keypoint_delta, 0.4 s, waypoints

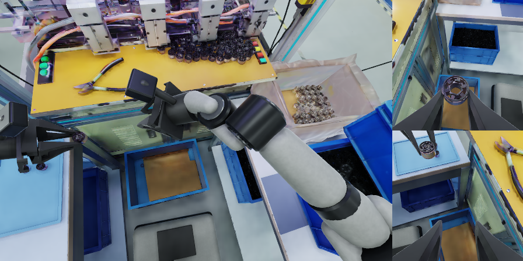R -84 369 182, -79 61 9, 10 -2 100, 34. L -238 400 138, 80 53 30, 35 1 -94, 25. Camera 652, 8 92 39, 100 -9 0

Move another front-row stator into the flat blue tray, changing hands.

R605505540507501587548502564 L425573427458499600428500568
